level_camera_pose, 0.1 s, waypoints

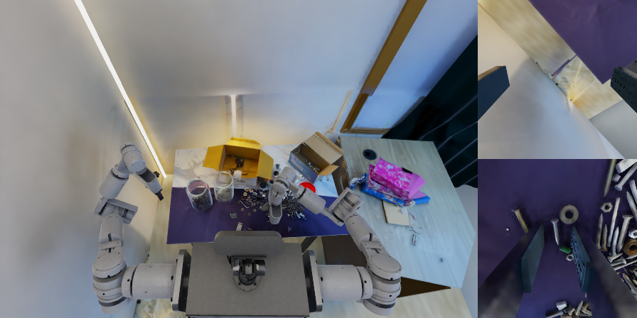R 168 1262 481, 0 100 0, 1 0 100, 24. L -397 1068 524, 3 100 -5, 76 -5 -65, 94. Camera 1275, 0 83 55, 100 0 0
R542816370500600500501500600024 L401767381503600495576495435094

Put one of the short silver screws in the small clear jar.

R542816370500600500501500600016
